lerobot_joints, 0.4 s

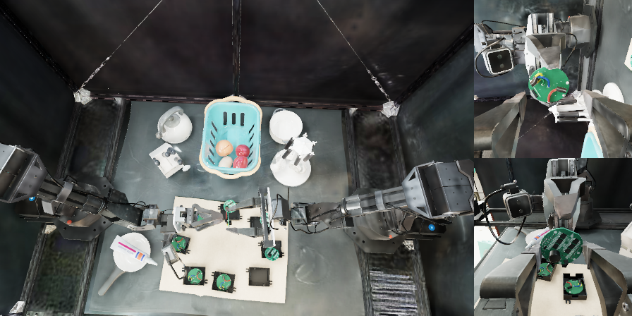R joints 6 2 52 -1 -54 1, -46 -6 211, -11 99 0, 99 11 0, 41. L joints -14 0 55 -19 -55 103, -43 24 208, 3 -100 -2, 0 2 -100, 57. Camera -149 -20 959, 34 1 -94, 4 -100 1
{"right_j1.pos": 5.7, "right_j2.pos": 1.6, "right_j3.pos": 52.1, "right_j4.pos": -0.6, "right_j5.pos": -53.5, "right_j6.pos": 0.9, "right_grip.pos": 65, "left_j1.pos": -13.6, "left_j2.pos": 0.4, "left_j3.pos": 55.5, "left_j4.pos": -19.0, "left_j5.pos": -54.9, "left_j6.pos": 102.5, "left_grip.pos": 91}

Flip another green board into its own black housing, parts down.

{"right_j1.pos": 5.7, "right_j2.pos": 1.6, "right_j3.pos": 52.1, "right_j4.pos": -0.7, "right_j5.pos": -53.5, "right_j6.pos": 0.9, "right_grip.pos": 48, "left_j1.pos": -13.3, "left_j2.pos": 1.8, "left_j3.pos": 52.1, "left_j4.pos": -19.0, "left_j5.pos": -53.0, "left_j6.pos": 103.1, "left_grip.pos": 92}
